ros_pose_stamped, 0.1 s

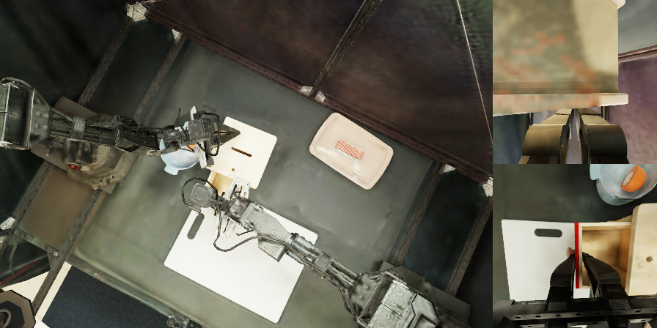R 26 86 83, -9 37 -93, 99 10 -6, 12. L 211 137 122, 58 -72 -37, 78 63 -1, 0. Camera 76 38 982, 9 4 -100, 46 -89 0
right_pose: {position: {x: 0.0261, y: 0.0858, z: 0.0826}, orientation: {x: -0.664, y: -0.723, z: -0.107, w: 0.161}}
right_gripper: {position: 0.0119}
left_pose: {position: {x: 0.2109, y: 0.1368, z: 0.1216}, orientation: {x: 0.354, y: 0.749, z: -0.245, w: 0.503}}
left_gripper: {position: 0.0000}

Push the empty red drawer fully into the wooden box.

right_pose: {position: {x: 0.0591, y: 0.0889, z: 0.0849}, orientation: {x: -0.668, y: -0.718, z: -0.110, w: 0.160}}
right_gripper: {position: 0.0000}
left_pose: {position: {x: 0.2078, y: 0.1429, z: 0.1108}, orientation: {x: 0.360, y: 0.757, z: -0.236, w: 0.491}}
